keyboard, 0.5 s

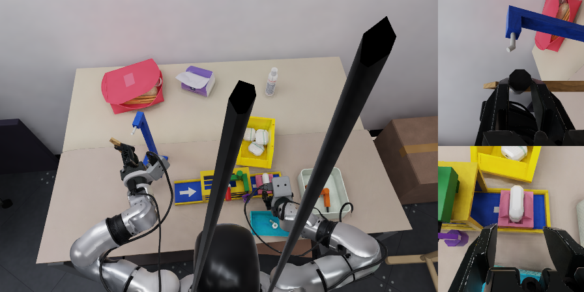R 174 915 358, -10 70 70, 99 -1 14, 47. L -237 736 403, -33 11 94, 24 97 -3, 20. Camera 1004, 0 87 49, 100 -1 0

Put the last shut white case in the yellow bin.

R> x1 L> d16 f3 w3 i1 e2 j8 x13
